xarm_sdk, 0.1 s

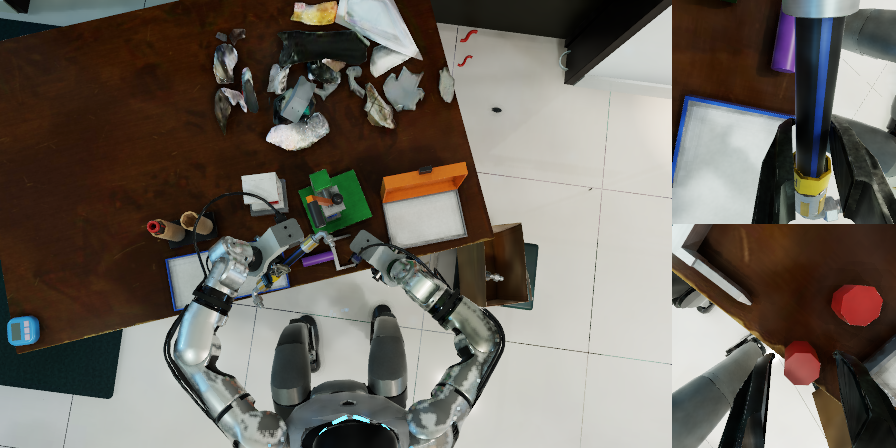R 292 -96 16, 22 27 -94, 77 -64 0, 36. L 292 110 84, -13 -51 -85, -83 -41 37, 18. Camera 261 5 1189, 10 -1 -99, -5 -100 0
right.set_servo_cartesian([291.9, -95.8, 16.2, -179.9, -20.2, 50.1])
right.set_gripper_position(401)
left.set_servo_cartesian([291.5, 110.4, 84.0, 156.2, -21.5, -54.2])
left.set_gripper_position(196)

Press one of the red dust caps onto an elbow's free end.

right.set_servo_cartesian([290.2, -95.1, 14.4, -179.6, -20.1, 50.1])
right.set_gripper_position(347)
left.set_servo_cartesian([291.6, 110.2, 84.0, 156.3, -21.5, -54.2])
left.set_gripper_position(0)
